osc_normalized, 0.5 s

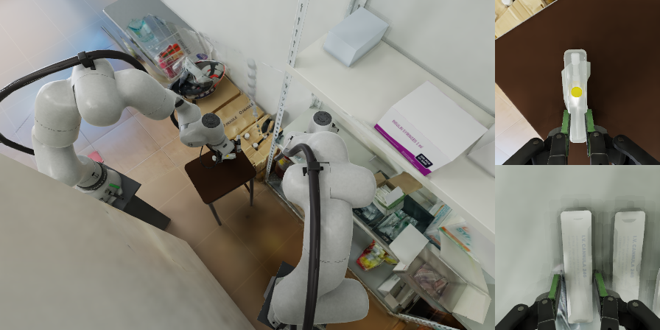R 618 -287 754, 13 -5 -99, -37 -93 0, 44. L 382 105 730, 0 0 -100, -83 -55 0, 21. Camera -24 -264 1938, 33 17 -93, 46 -89 0

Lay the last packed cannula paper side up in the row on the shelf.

[-0.186, 0.156, 0.347, 0.280, 0.030, -0.067, 0.04, -0.007, 0.024, 0.182, 0.013, 0.123, -0.132, 0.99]
